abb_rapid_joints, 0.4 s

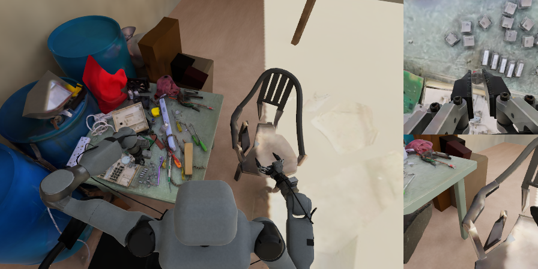R joints -101 61 72 134 40 -30 -27, 420 -313 181, 92 30 -27, 31 -95 2, 100. L joints 118 27 -71 -99 -24 26 67, 426 367 50, 0 0 -100, -100 -3 0, 11. Camera -97 -3 1207, 53 2 -85, 1 -100 -1
T_ROB_R: MoveAbsJ [-100.5,61.3,71.9,133.7,39.8,-30.4,-26.7], vmax, fine, tool0;
T_ROB_R: g_MoveTo 100.4;
T_ROB_L: MoveAbsJ [117.8,26.6,-71.3,-99.1,-24.3,25.8,67.4], vmax, fine, tool0;
T_ROB_L: g_MoveTo 11.3;

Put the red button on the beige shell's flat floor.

T_ROB_L: MoveAbsJ [112.0,20.8,-65.7,-98.2,-19.0,17.0,70.7], vmax, fine, tool0;
T_ROB_L: g_MoveTo 0.0;
